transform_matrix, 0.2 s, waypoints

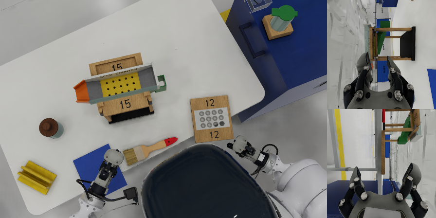R 184 -262 5, 87 50 0, 0 0 100, 116. L 345 109 183, 53 -85 -1, 0 1 -100, 39. Camera 195 26 1299, 17 -11 -98, -52 -85 0
right matrix: -0.497 0.002 0.868 0.184 0.868 -0.004 0.497 -0.262 0.004 1.000 0.000 0.005; gripper: 0.116
left matrix: -0.845 -0.005 0.534 0.345 -0.534 0.006 -0.845 0.109 0.001 -1.000 -0.008 0.183; gripper: 0.039

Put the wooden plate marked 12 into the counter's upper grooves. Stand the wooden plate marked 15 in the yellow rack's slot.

right matrix: -0.497 0.003 0.868 0.184 0.868 -0.003 0.497 -0.262 0.004 1.000 -0.001 0.005
left matrix: -0.872 -0.003 0.489 0.373 -0.489 0.007 -0.872 0.091 -0.001 -1.000 -0.008 0.197; gripper: 0.040
